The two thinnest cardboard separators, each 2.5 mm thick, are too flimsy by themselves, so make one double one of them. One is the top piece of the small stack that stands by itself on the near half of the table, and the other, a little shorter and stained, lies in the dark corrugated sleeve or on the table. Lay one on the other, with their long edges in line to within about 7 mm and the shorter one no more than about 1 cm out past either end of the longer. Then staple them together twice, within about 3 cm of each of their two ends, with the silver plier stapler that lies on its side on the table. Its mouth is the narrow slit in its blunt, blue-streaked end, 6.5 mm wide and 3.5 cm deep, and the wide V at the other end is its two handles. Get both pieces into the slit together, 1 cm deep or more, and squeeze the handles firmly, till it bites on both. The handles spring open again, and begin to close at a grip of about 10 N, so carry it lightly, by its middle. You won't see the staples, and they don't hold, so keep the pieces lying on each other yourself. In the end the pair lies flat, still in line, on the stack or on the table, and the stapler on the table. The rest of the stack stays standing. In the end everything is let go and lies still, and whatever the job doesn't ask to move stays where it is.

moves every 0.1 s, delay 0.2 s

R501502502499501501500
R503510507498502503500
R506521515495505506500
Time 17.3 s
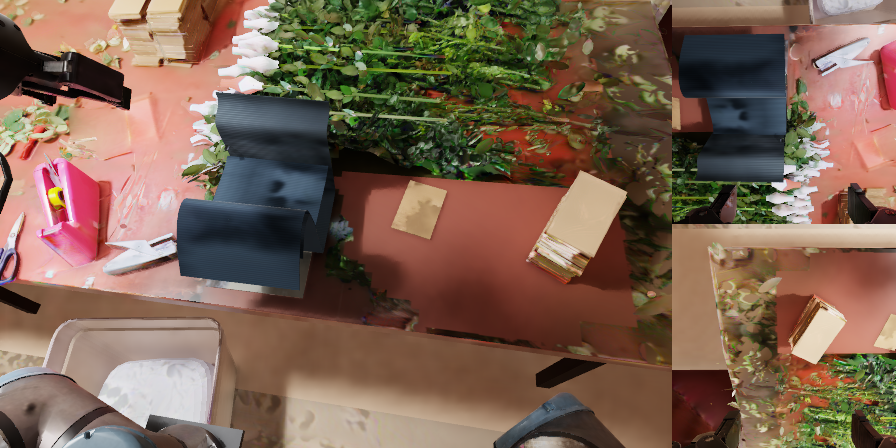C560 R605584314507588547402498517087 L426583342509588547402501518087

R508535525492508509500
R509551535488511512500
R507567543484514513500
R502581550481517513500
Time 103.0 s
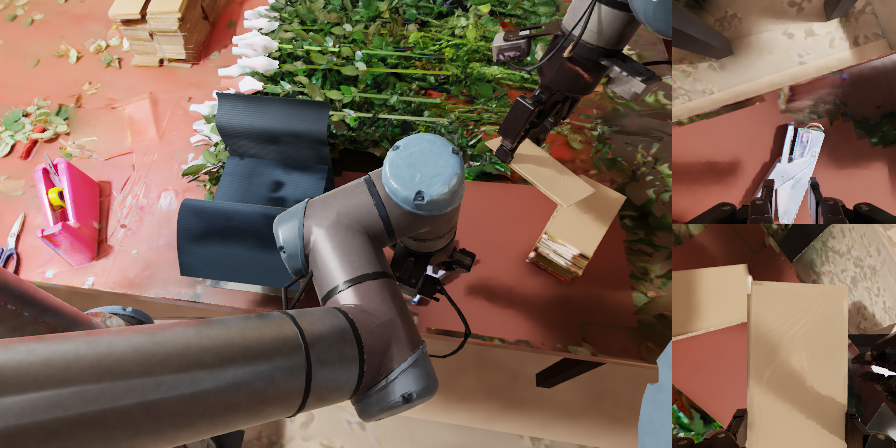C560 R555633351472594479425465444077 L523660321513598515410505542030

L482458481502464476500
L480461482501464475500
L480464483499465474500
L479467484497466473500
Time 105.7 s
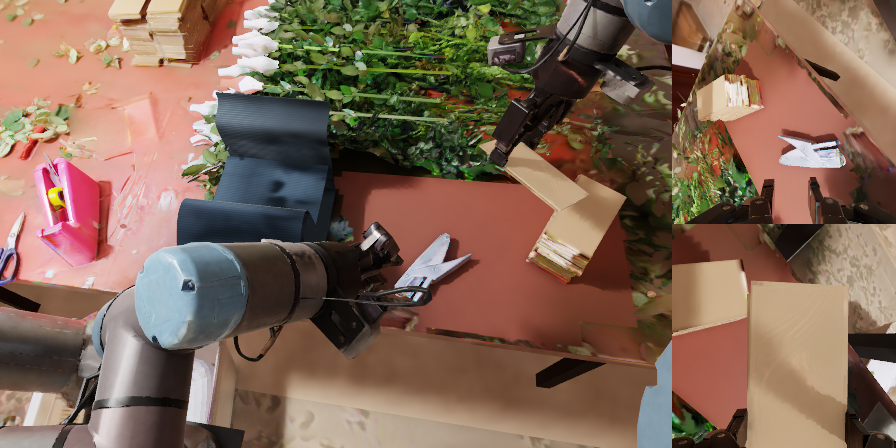C560 R551635349469592477427461444077 L507633309552576539440564452030

R408523443483498522490
R401521433480499523490
R416515440482500520490
R437511454486501515490
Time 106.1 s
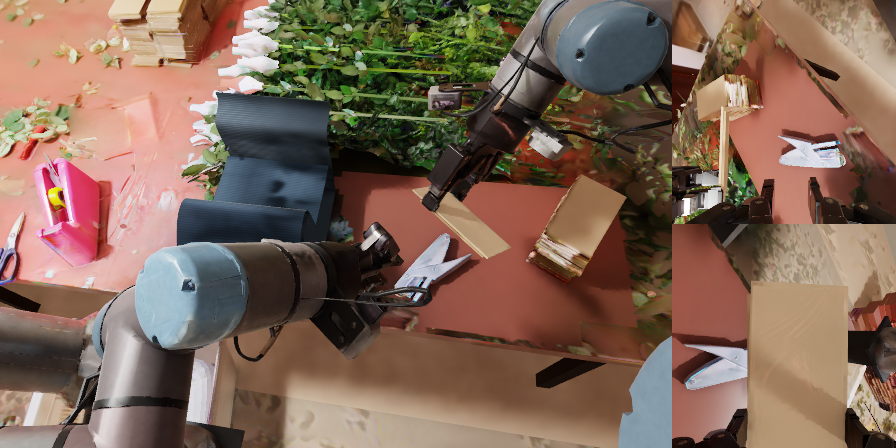C560 R524642334451578463439438450077 L507633309552577539440564452030

R459506469490501510490
R478504482494501505490
R489502491497500503490
R495501495
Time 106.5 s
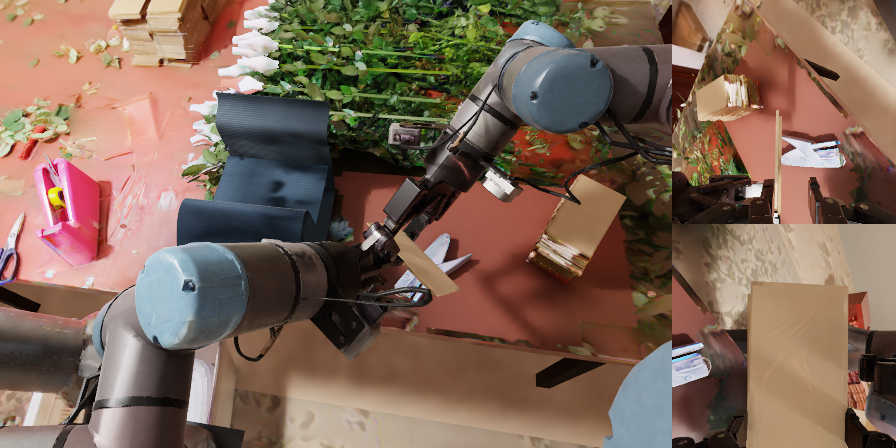C560 R508645322441566454448425459077 L507633309551577539440564452030

R497501498
hold
hold
hold
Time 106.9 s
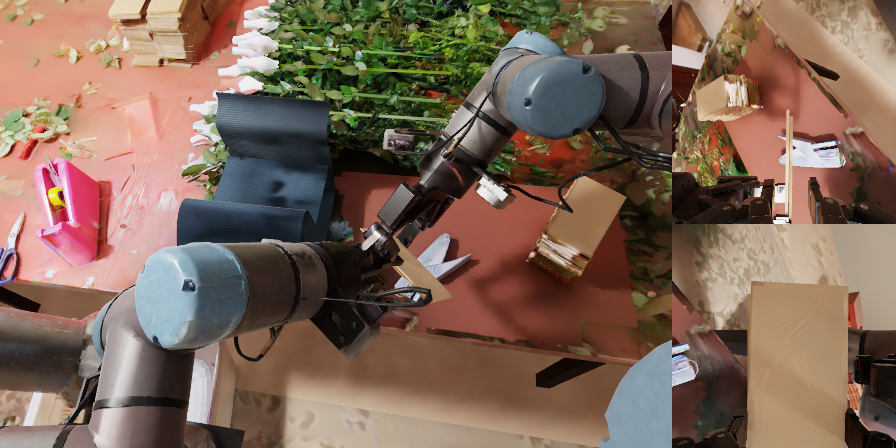C560 R506645321439564453450423461077 L507633309551577539440564452030

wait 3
L502504501500501500494
L504507503500501501494
L506510504500501501494
L506512504
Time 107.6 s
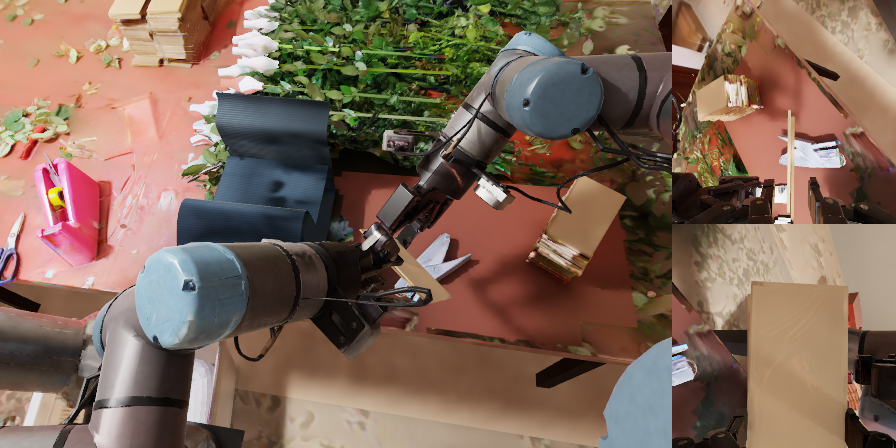C560 R506646320439564452450423461077 L507633309552577539440564452030

L506512504
L505512504
L505511504
L505510504
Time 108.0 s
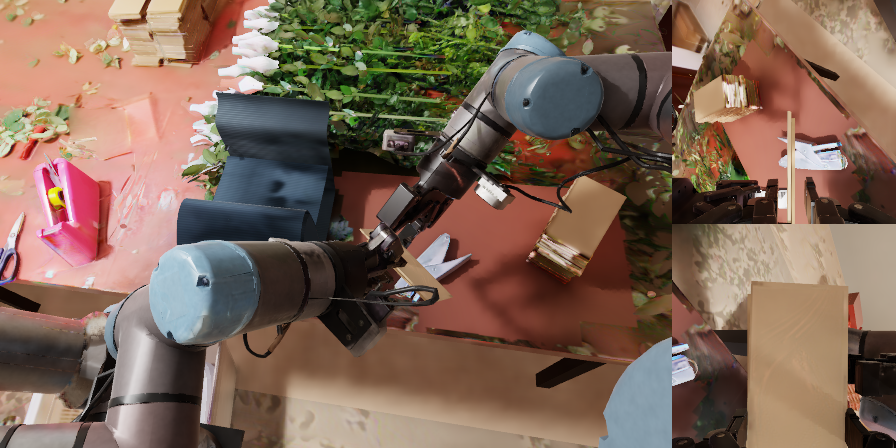C560 R506646321439564453450423460077 L509635309551577538439564453024

L504509504
L504508504
L503508504
L503507503
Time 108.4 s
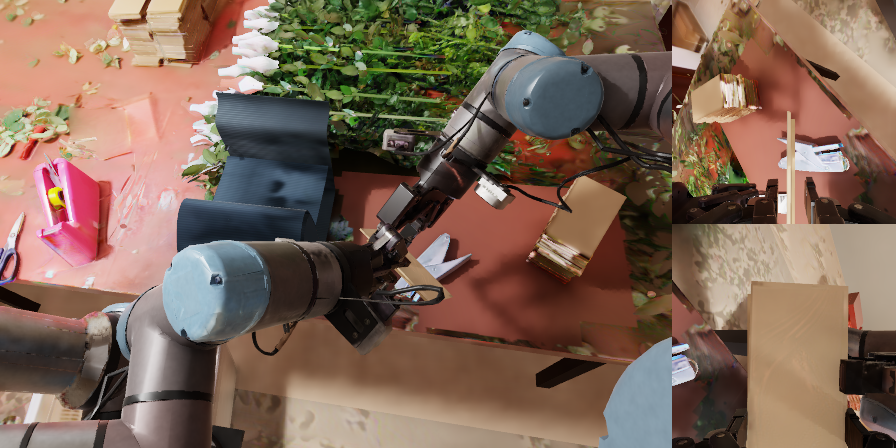C560 R506646321439564453450423460077 L510637310551577538439564453024

L502507503
L502506502
L502506502
L502505502
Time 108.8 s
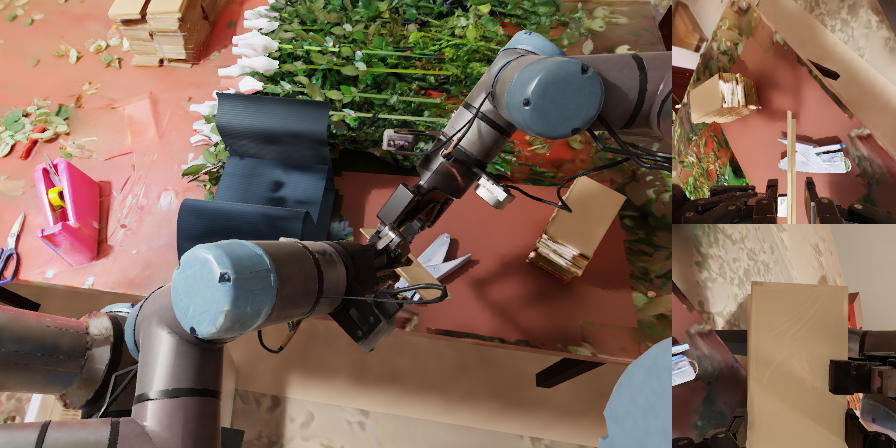C560 R506646321439564453450423460077 L511639311551577538439564453024

L502505502
L501505502
L501505502
L501505502
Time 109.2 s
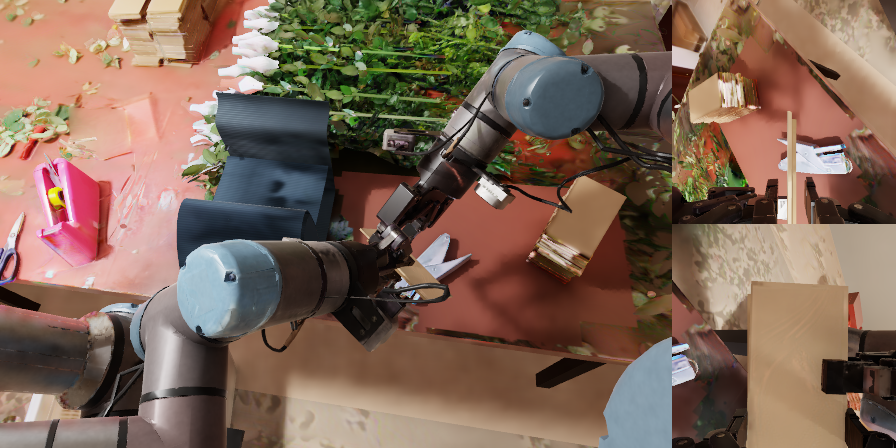C560 R506645321439564453450423460077 L511640312551577538439564453024

L501505501
L501505501
L501505501
L501505502
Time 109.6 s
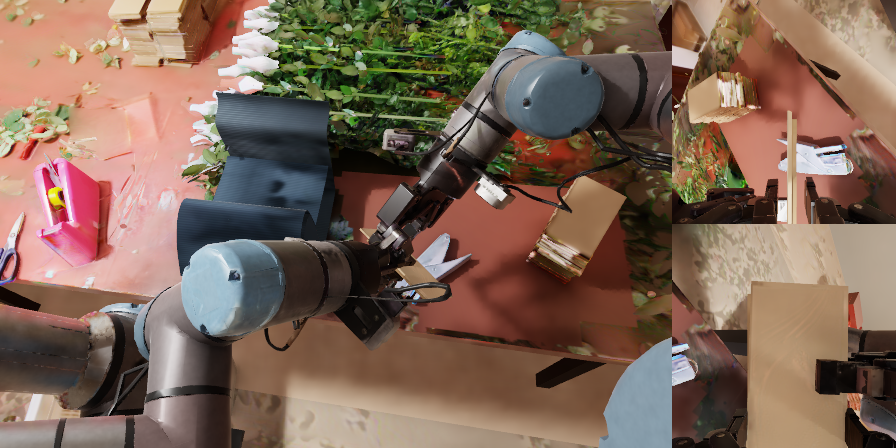C560 R506645321439564453450423460077 L512640312551577538439564453024

L501504502
L500503501
L500502501
hold
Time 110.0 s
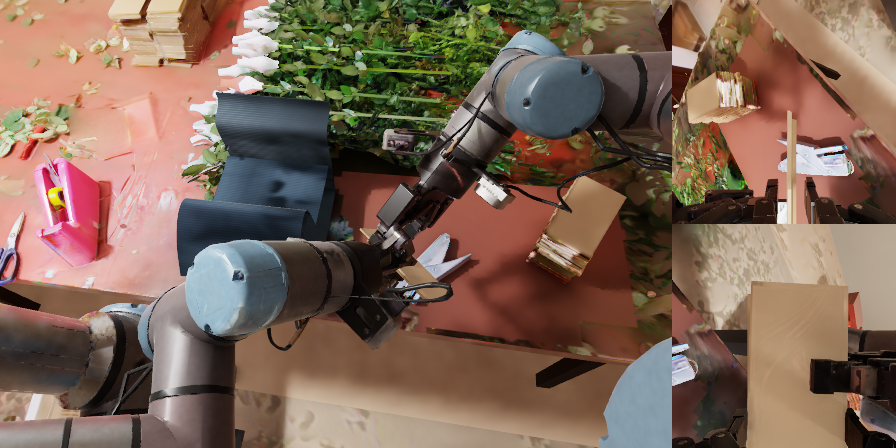C560 R506645321439564453450423460077 L512641312551577538439564453024

hold
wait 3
L500501500500500500476
L500501500500500500476
L500500500500500500476
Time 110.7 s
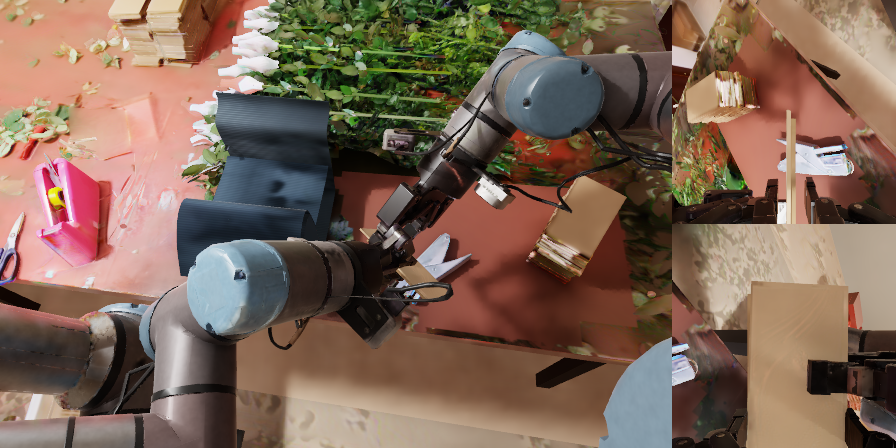C560 R506645321439564453450423460077 L512642313551577538439564453024

hold
L500500500500500500486
L500500500500500500495
L500500500500500500495
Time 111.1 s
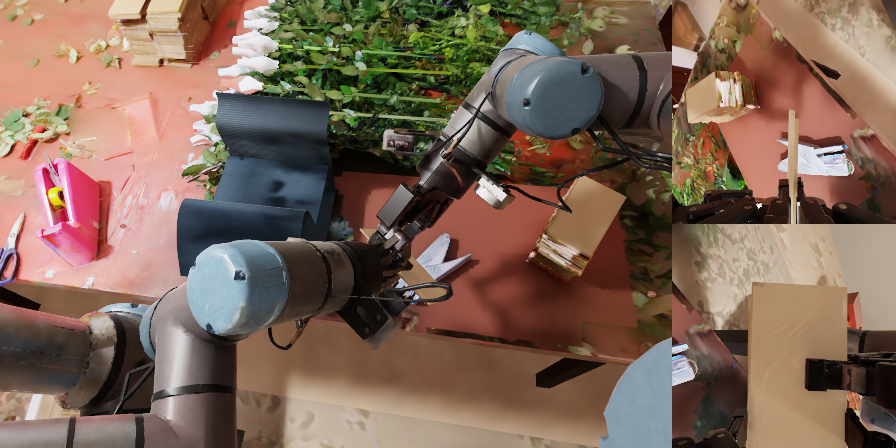C560 R506645320439564453450423461077 L512642313551577538439564453005

L500500500500500500495
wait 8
R501500500500500500514
R501500500500500500511
R501500500500500500511
R501500500500500500511
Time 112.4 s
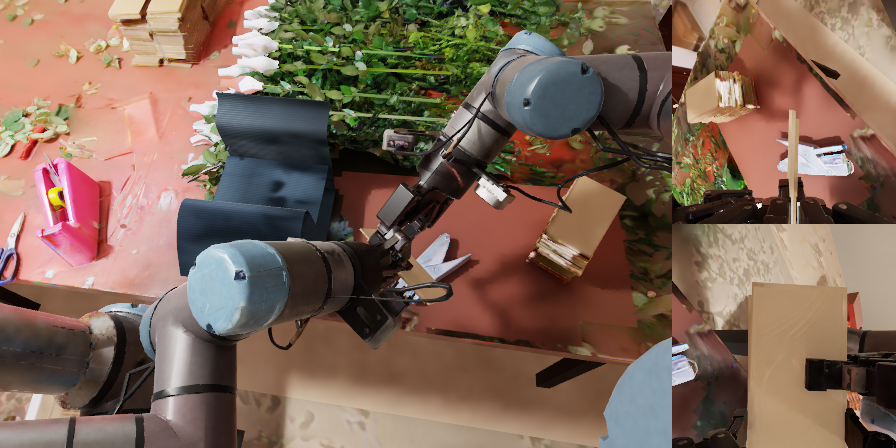C560 R506645321439564453450423460077 L512642313551577538439564453005

R500500500500500500506
hold
hold
hold
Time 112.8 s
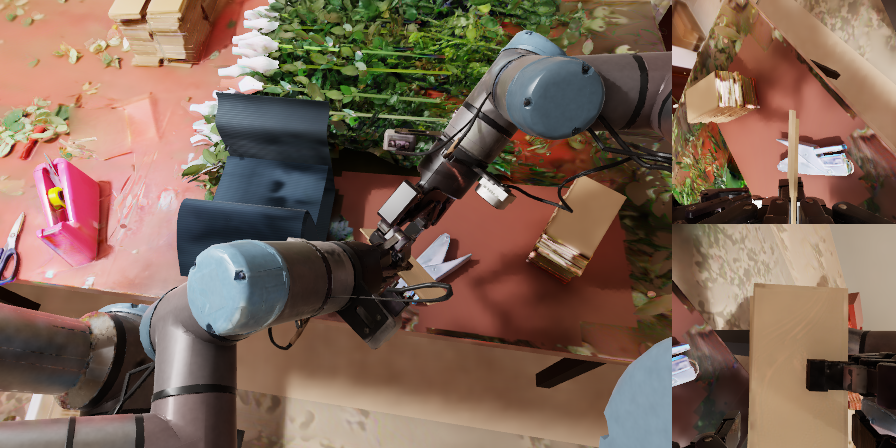C560 R506646321439564453450423460088 L512642313551577538439564453005

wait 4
R502496504
R505492508
R507488512
R510487514
R511486516
R509489513
R507493510
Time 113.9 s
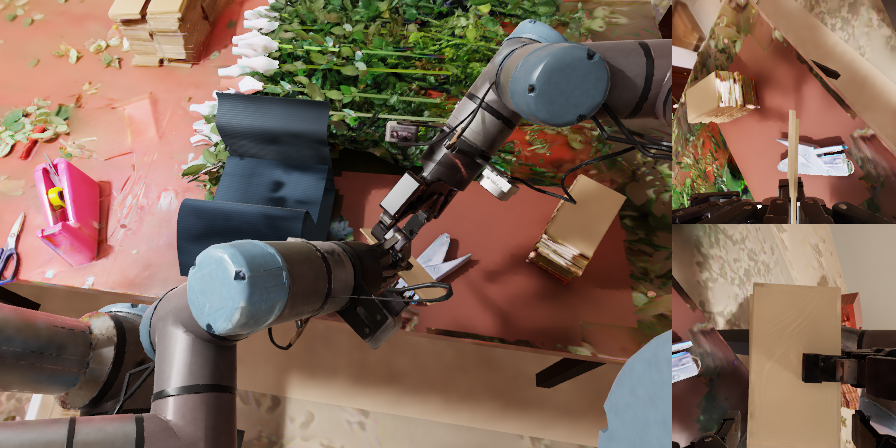C560 R507643323440564453450423460088 L512642313551577538439564453005

R504496506
R503498503
R502500502
R502500501
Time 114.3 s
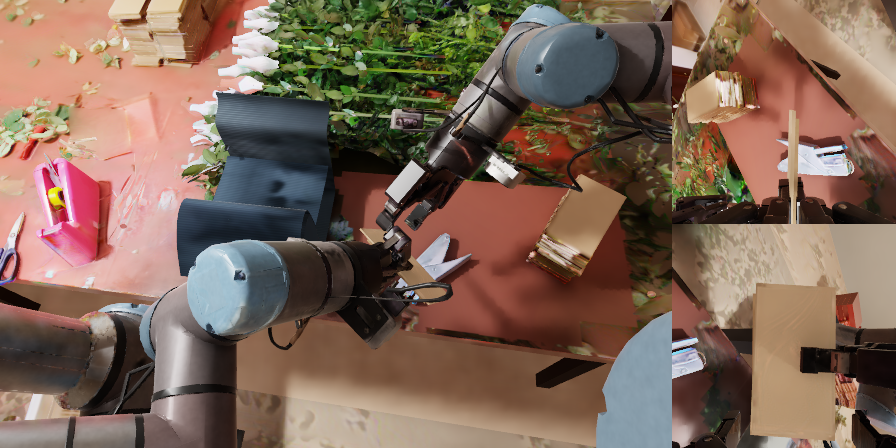C560 R509641325440564453450423460088 L512642313551577538439564453005

hold
hold
hold
hold
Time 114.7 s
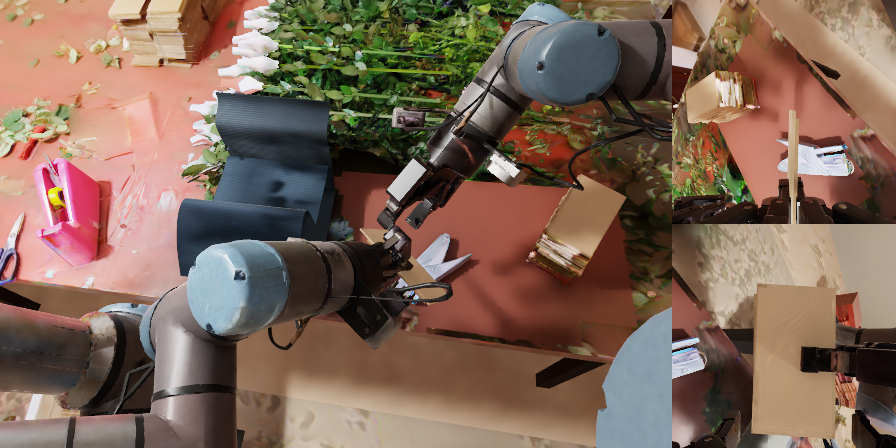C560 R509640326439564453450423460088 L512642313551577538439564453005

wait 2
R500501500499501499500
R502503501498503496500
R505507502495507493500
R509511503492511488500
R514515504489515484500
R518519505486519480500
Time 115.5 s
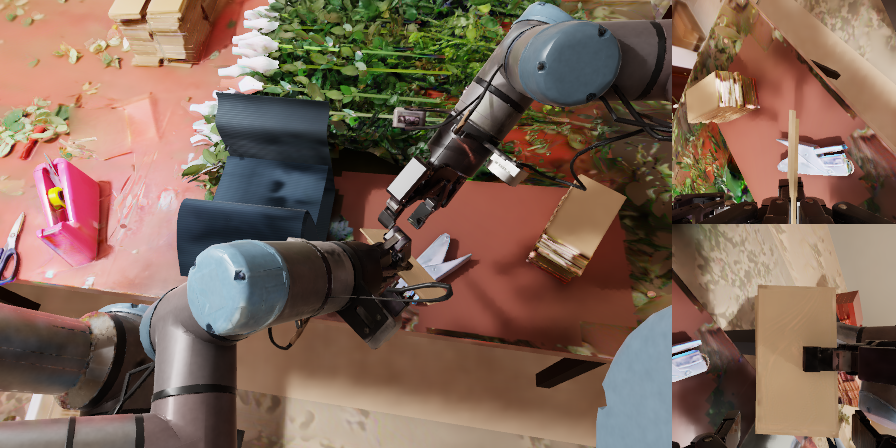C560 R510641326440565453447424463088 L512642313551577538439564453005

R521522506484522476500
R524524507483525474500
R525525508483528472500
R526525508483529472500
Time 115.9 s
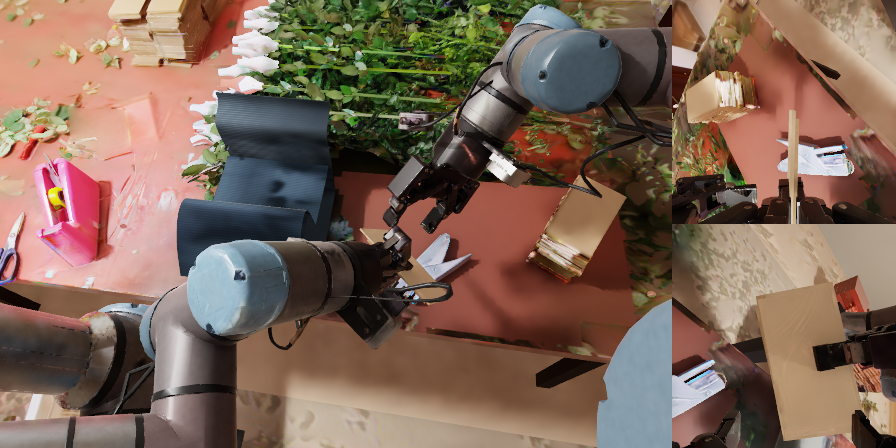C560 R514645327444569454431430480088 L512642313551577538439564453005

R526524508484530472500
R526523508485530474500
R524521508486528476500
R522519507488525479500
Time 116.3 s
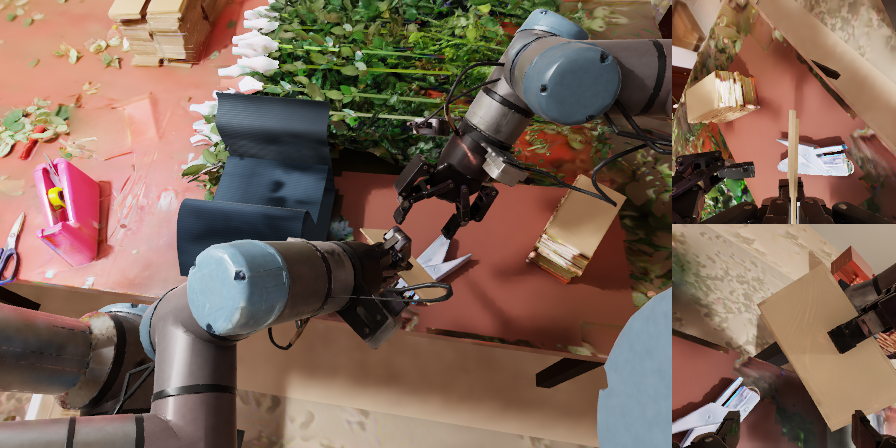C560 R520651329450575457415448507088 L512642313551577538439564453005

R518515506490521482500
R513511504493516487500
R508507502496510491500
R505504501498506495500
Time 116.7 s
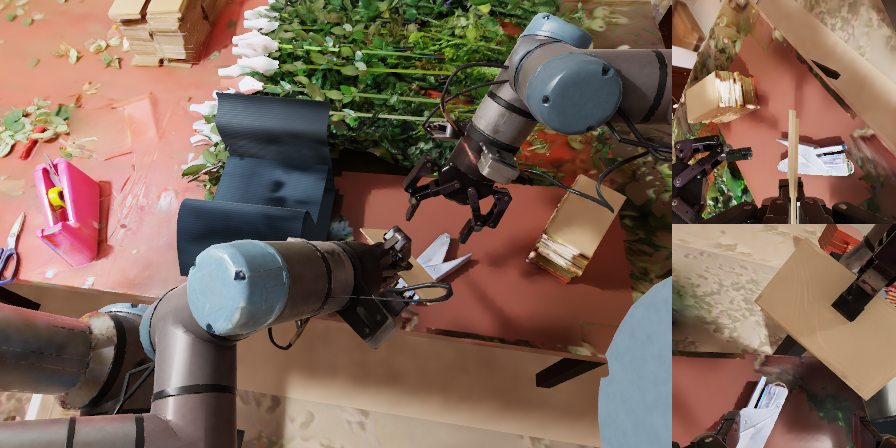C560 R525656331455579459411466530088 L512642313551577538439564453005

R503503500499503498500
hold
hold
hold
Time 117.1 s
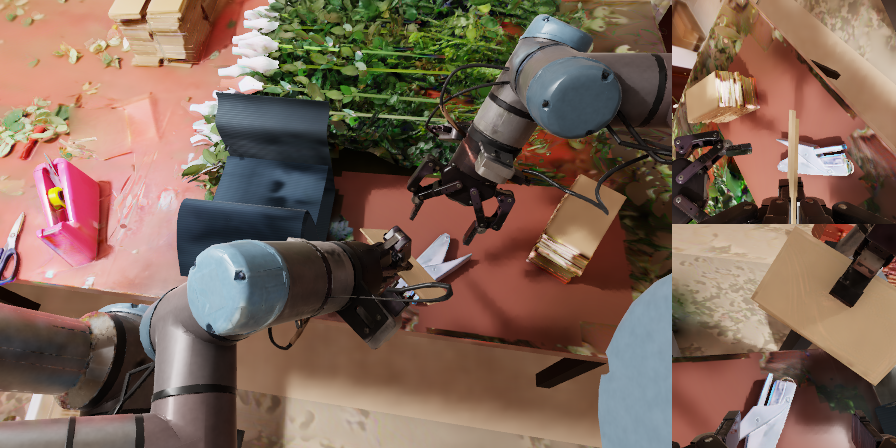C560 R527657331457581459412472537088 L512642313551577538439564453005

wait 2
R501504501499502498500
R505516503497508494500
R511533506494515488500
R517550507492523482500
R521561507490528479500
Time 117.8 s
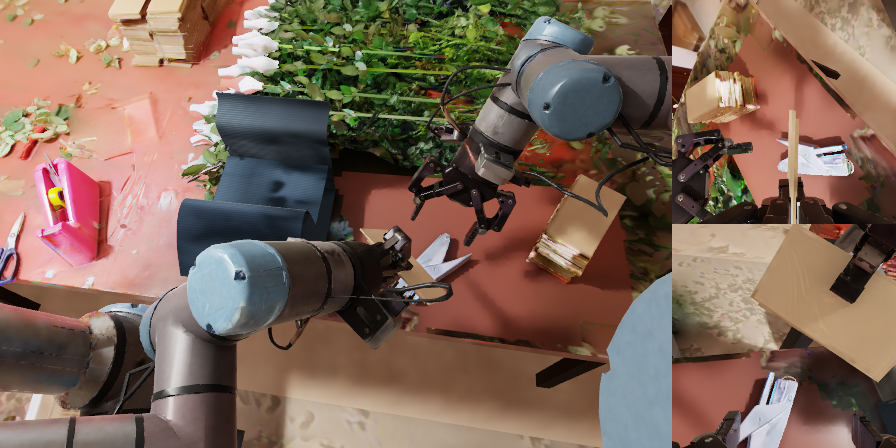C560 R527658332457581460412474540088 L512642313551577538439564453005

R522562506491529478500
R519552505492525482500
R513536503495517487500
R508522501497511492500
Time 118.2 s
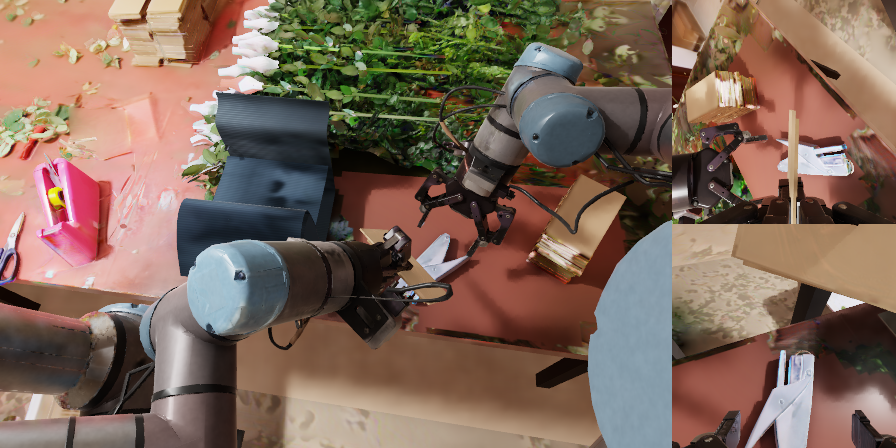C560 R532671333463585462420491559088 L512642313551577538439564453005

R504512500498506496500
R502506500499503498500
R501503500
R501502500
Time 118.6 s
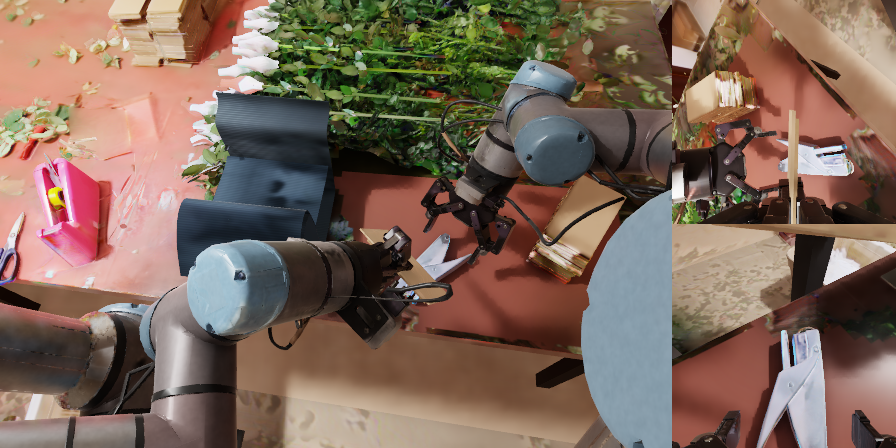C560 R534678334465587464427499568088 L512642313551577538439564453005

hold
hold
hold
hold
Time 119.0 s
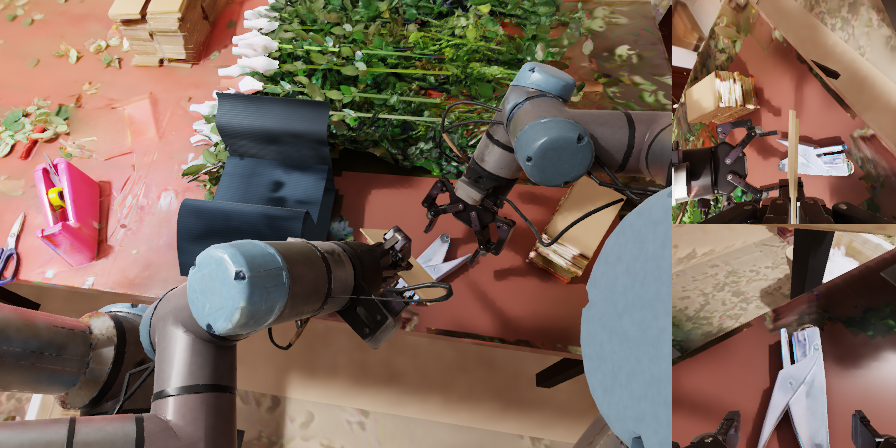C560 R535678334466587464427500569088 L512642313551577538439564453005

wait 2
L500501499
L500502499498497500495
L500505498495495500495
L500508497492491500495
L500511496489488499495
L500513494486484499495
L499516493483480499495
L499518492481476499495
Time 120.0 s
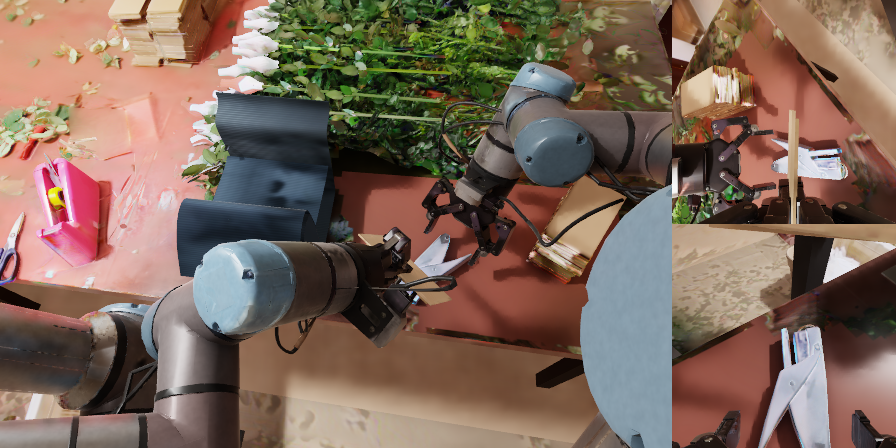C560 R535678334466587464427500568088 L512644312549579537443561445005

L498520491479473499495
L498522490477469500495
L497524490476466500495
L496525489475464501495
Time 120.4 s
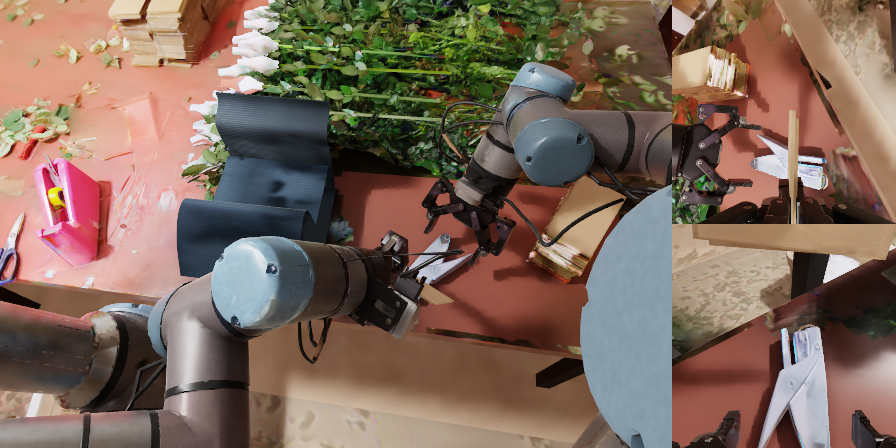C560 R535678334466587464427500568088 L512648310543584533455552427005

L495525488475461502495
L493525487476459503495
L492525486477457503495
L491524486478456504495
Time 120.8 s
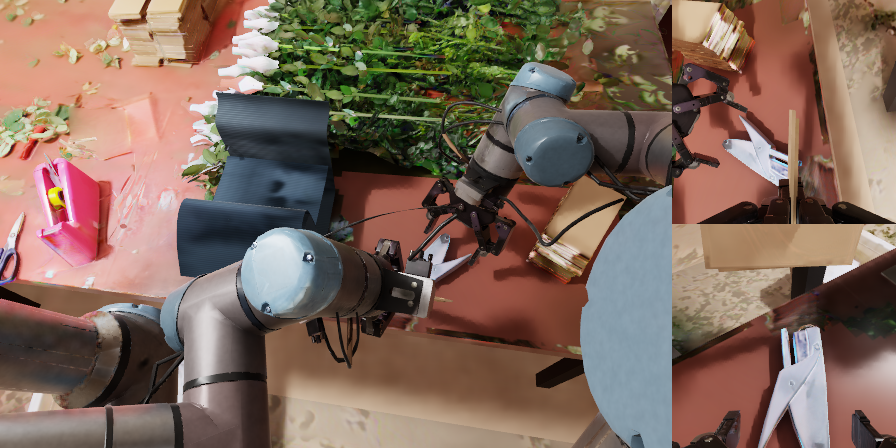C560 R535678334466587464427500568088 L511654307534590526479534408005

L491523486479456505495
L491522486480456506495
L490521486481456506495
L490519486483457507495
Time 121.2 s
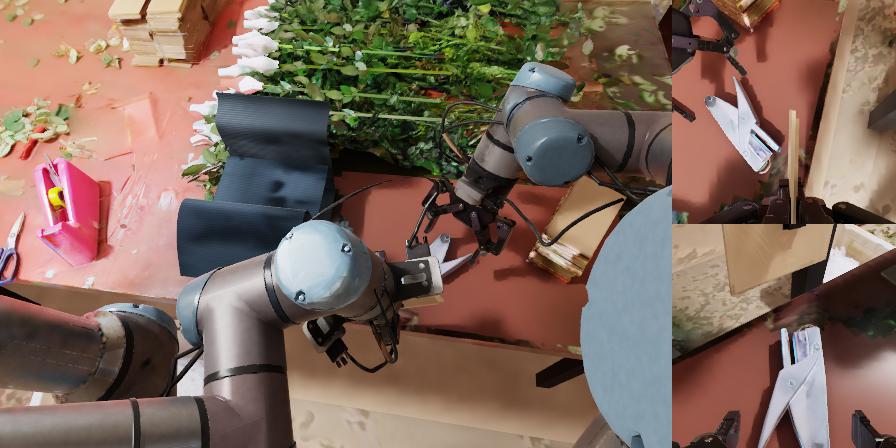C560 R535678334466587464427500568088 L509660304523596519513516402005

L490518486485458507495
L490516487487460508495
L491514488489463508495
L492512489490466508495
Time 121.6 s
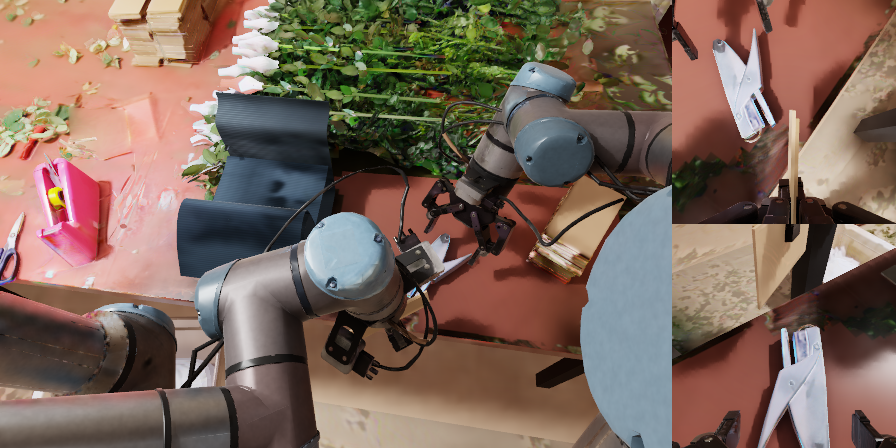C560 R535678334466587464427500568088 L506665300512599510547504412005

L493510490492470507495
L494508492493475506495
L495506493495480505495
L496504495497486504495
